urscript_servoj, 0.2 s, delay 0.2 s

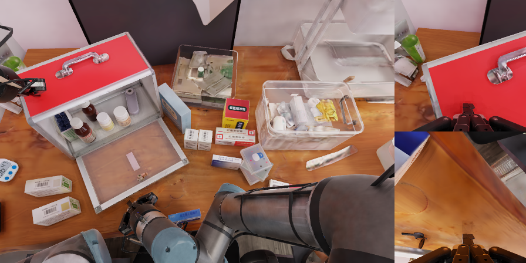R joints 149 -62 132 -200 -97 9, 200 174 28, 42 49 -77, -76 65 1, 0. L joints -67 -64 -130 -47 83 -166, 442 383 261, 48 7 -87, 13 -99 -1, 0. Camera 79 -3 753, 45 -3 -89, -3 -100 2
servoj([2.6046, -1.0867, 2.3119, -3.4829, -1.6888, 0.1489]) # right
rq_move(254) # right
servoj([-1.1766, -1.1243, -2.2776, -0.8161, 1.4429, -2.8951]) # left
rq_move(255) # left

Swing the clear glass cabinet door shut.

servoj([2.5989, -1.0726, 2.2738, -3.4608, -1.6851, 0.1448]) # right
servoj([-1.1758, -1.1246, -2.2790, -0.8241, 1.4447, -2.8950]) # left
